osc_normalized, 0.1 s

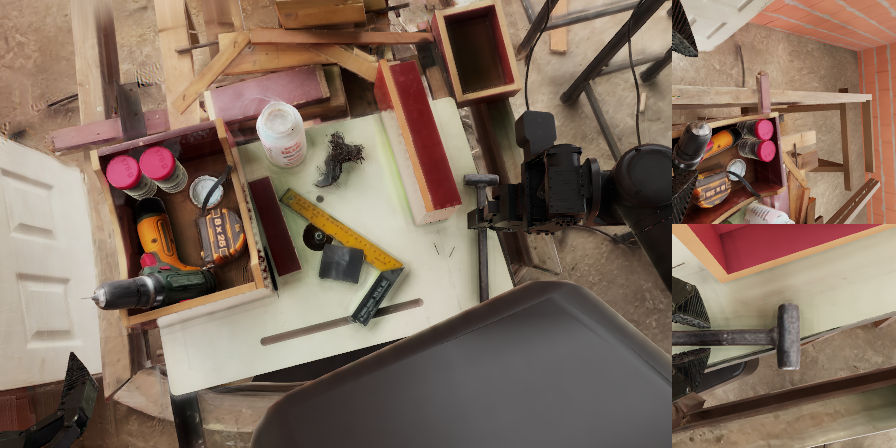R 234 -281 17, 5 13 -99, -39 -91 -14, 20. L 267 348 295, 79 -18 -58, -23 -97 -2, 95. Camera 155 23 923, 19 -7 -98, -36 -93 0

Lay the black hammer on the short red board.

[0.007, 0.006, 0.084, 0.002, -0.001, 0.014, 1.00, 0.000, 0.000, 0.000, 0.000, 0.000, 0.000, -1.00]
